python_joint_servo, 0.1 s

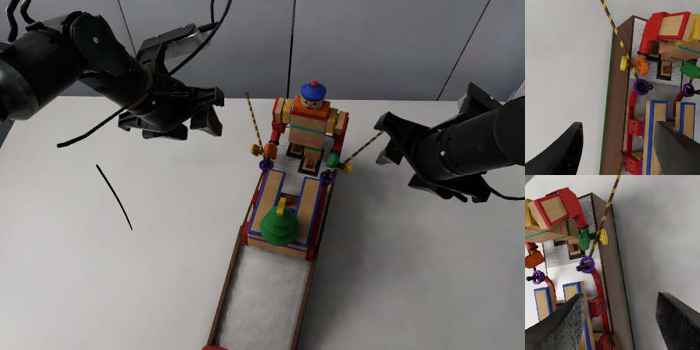R joints 21 73 -59 3 51 50, 293 -189 230, 44 21 -87, -41 -82 -40, 52. L joints -18 95 -81 -24 58 -8, 361 108 232, 28 -42 -86, -8 -91 41, 52. Camera -35 5 665, 58 1 -81, 1 -100 0
right.servo_j([0.362, 1.279, -1.025, 0.054, 0.892, 0.865])
right.gripper.move(0.052)
left.servo_j([-0.316, 1.653, -1.412, -0.412, 1.014, -0.132])
left.gripper.move(0.052)

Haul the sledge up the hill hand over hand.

finish()
